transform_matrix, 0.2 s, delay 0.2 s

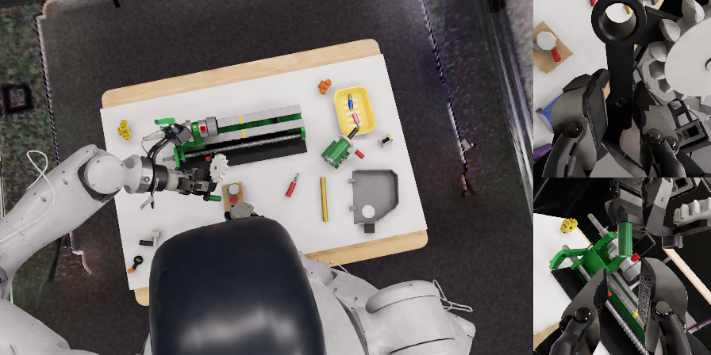R 263 8 188, 79 60 15, 33 -62 71, 25. L 330 44 219, -20 -78 -59, -42 -48 77, 17. Camera 155 -49 1361, 14 -3 -99, -20 -98 0
right matrix: -0.516 0.333 0.789 0.263 0.507 -0.624 0.595 0.008 0.691 0.707 0.153 0.188; gripper: 0.025
left matrix: 0.886 -0.421 -0.196 0.330 -0.399 -0.476 -0.784 0.044 0.237 0.772 -0.590 0.219; gripper: 0.017

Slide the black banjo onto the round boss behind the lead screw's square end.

right matrix: -0.516 0.332 0.790 0.271 0.506 -0.625 0.594 0.016 0.691 0.706 0.155 0.191; gripper: 0.024
left matrix: 0.886 -0.421 -0.197 0.330 -0.400 -0.476 -0.783 0.044 0.236 0.772 -0.590 0.219; gripper: 0.000
